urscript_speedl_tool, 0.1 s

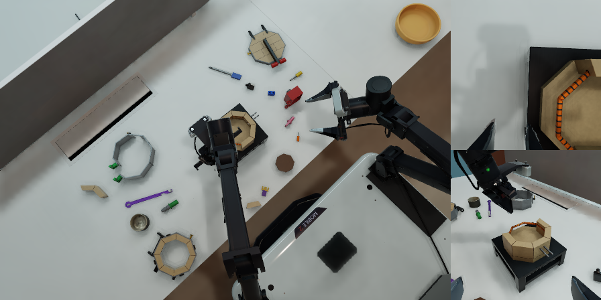R 230 974 316, -97 24 -9, -9 1 100, 88. L -56 1065 246, -22 92 31, 77 -3 63, 26. Camera 1200, -2 98 22, 100 2 0

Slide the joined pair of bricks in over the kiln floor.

speedl(in_tool([0.000, 0.000, 0.000, 0.00, 0.00, 0.00]), a=5) # right
rq_move(0) # right
speedl(in_tool([0.014, -0.083, 0.018, 0.00, 0.13, 0.06]), a=5) # left
rq_move(176) # left
